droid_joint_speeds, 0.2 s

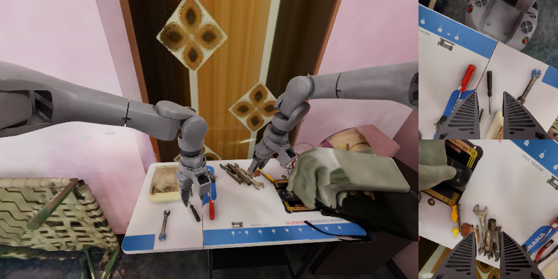R joints 54 -39 -118 -80 -72 58 4, 612 -181 109, 22 14 -96, -56 83 -1, 53. L joints -50 37 116 -110 -1 10 -69, 467 87 89, 5 4 -100, -47 88 1, 54. Base. Camera 51 24 632, 84 1 -54, 0 -100 0

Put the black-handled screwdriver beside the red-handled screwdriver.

[-0.12, 0.23, -0.16, 0.59, -0.92, 0.03, -1.13, 0.55, -0.30, -0.18, 0.43, 0.03, -0.32, 0.00, 0.32, 0.53, 0.000, 0.000, 0.00]
